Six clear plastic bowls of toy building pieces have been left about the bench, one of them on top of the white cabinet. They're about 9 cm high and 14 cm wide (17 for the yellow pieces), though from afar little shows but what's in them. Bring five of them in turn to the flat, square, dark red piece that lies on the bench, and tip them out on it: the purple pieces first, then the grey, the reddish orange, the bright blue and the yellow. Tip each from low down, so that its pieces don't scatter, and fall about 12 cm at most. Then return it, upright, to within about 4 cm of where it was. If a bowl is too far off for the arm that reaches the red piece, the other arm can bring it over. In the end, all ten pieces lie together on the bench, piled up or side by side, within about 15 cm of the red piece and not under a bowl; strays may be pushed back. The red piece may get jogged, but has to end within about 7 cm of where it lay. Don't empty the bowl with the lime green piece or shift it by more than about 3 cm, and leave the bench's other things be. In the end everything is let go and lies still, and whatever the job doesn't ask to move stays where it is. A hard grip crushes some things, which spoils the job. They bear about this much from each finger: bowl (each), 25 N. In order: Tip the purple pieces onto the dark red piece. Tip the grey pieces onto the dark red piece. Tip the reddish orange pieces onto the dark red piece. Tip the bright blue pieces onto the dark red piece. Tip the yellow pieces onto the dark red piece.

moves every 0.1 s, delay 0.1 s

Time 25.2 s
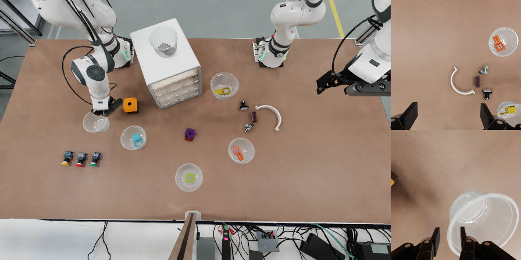C572 R360740358465593491452474416034e361594444 L612644337503600500400503500089e618593454

R528447539
R531451544
R539449548
R544444550
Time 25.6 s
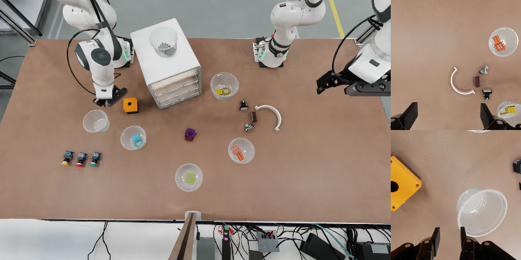C572 R371722365462592489453471417034e364592465 L612644337503600500400503500089e618593454

R546441550
R547440549
R547440548502498498500
R548441548502498498500
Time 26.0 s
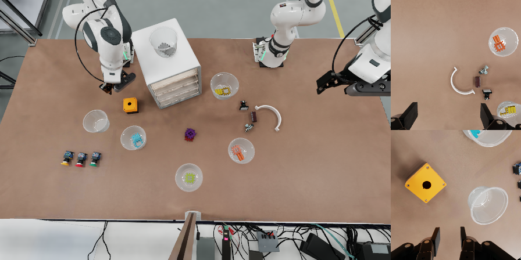C572 R383709375461591489453470417034e362593479 L612644337503600500400503500089e618593454

R549443548502498498500
R550444548502499498500
R551445548502500497500
R551446548503500497500
